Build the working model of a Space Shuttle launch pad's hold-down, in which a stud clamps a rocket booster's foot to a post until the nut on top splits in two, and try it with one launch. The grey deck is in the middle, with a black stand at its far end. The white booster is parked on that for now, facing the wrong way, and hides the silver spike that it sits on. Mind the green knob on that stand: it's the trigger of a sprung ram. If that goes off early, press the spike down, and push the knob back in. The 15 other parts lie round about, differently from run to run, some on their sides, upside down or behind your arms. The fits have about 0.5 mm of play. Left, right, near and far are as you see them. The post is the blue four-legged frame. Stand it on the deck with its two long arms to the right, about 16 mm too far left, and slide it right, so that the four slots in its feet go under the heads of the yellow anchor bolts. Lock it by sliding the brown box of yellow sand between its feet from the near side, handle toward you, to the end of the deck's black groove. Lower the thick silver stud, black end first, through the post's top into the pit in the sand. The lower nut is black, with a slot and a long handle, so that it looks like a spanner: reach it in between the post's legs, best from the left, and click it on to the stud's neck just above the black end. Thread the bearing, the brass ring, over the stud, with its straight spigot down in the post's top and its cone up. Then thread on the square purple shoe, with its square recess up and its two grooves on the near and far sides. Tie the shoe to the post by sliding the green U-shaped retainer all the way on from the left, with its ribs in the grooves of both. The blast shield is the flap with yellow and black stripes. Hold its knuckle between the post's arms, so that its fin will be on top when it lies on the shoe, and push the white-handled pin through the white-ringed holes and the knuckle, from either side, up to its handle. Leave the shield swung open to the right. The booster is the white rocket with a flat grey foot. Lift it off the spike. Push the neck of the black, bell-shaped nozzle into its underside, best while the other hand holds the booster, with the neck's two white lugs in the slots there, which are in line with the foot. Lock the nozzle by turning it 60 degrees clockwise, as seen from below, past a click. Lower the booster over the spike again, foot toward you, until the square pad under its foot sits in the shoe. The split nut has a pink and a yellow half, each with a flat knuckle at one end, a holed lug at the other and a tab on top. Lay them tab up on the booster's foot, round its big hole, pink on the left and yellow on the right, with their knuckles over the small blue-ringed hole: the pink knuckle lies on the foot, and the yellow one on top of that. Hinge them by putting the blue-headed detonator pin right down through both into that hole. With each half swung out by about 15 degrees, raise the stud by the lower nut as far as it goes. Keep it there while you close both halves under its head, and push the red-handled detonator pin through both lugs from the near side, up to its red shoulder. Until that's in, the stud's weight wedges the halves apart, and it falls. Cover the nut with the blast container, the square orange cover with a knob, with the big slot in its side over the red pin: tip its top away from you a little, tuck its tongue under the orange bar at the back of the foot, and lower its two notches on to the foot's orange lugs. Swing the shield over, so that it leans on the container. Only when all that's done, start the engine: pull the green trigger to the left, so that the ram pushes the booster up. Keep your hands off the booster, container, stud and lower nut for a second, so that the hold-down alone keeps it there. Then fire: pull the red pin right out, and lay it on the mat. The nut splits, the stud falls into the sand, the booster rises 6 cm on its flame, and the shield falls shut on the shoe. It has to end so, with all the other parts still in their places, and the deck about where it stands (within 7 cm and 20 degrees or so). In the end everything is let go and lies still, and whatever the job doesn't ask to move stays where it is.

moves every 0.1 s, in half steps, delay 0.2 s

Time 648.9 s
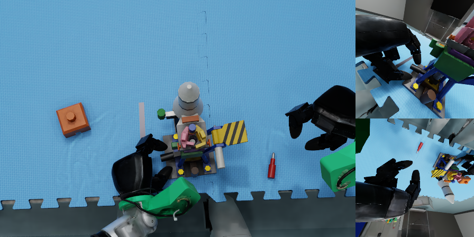C573 R554712307468593482422485561019e585672257 L492751306545578543523537410033e453711246

R500496502
R498496502
R500496502
R498496502
R500496502
R500496502 L500500500500500500465
R500496502 L500500500500500500465
R498496502 L500500500500500500479
R498496502 L500500500500500500490
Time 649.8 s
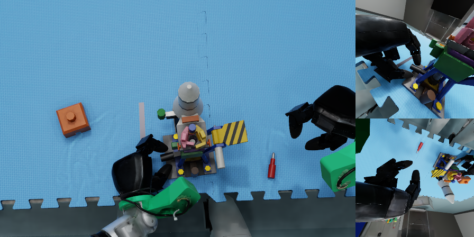C573 R554712307468593482422485561019e585672257 L492751307545578543523537410020e453711246

R498496502 L500500500500500500490
L500500500500500500490
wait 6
L500494500
L500488500
L500482500
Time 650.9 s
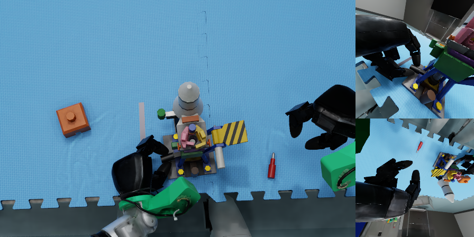C573 R554712307467593482423485561020e585672257 L492751307545578543523537410015e453711246

L500480500
L500480502
L502480502
L500480502
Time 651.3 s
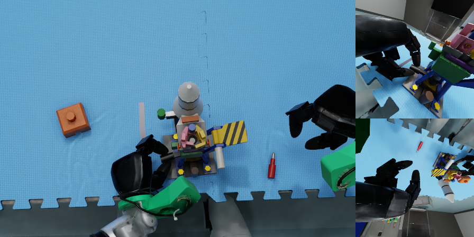C573 R554712307467593482423485561020e585672257 L492749306545578543523536410015e452711246

L500480502
L500478502
L500480502
L500480500
